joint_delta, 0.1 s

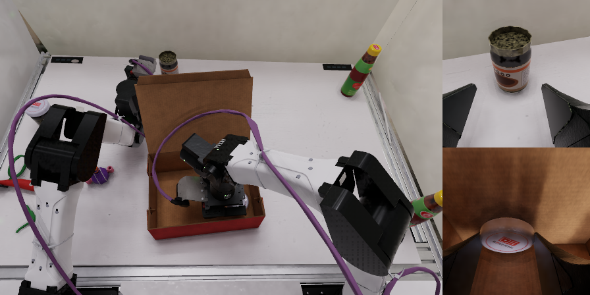R joints 50 114 80 -55 0 -45, 237 -61 22, 0 0 -100, 100 8 0, 62. L joints -13 142 82 62 3 -1, 631 160 64, 96 -26 3, -27 -96 1, 86. Camera -1 5 702, 51 -4 -86, -2 -100 4

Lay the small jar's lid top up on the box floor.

R499504494512500499459 L500500500500500500501
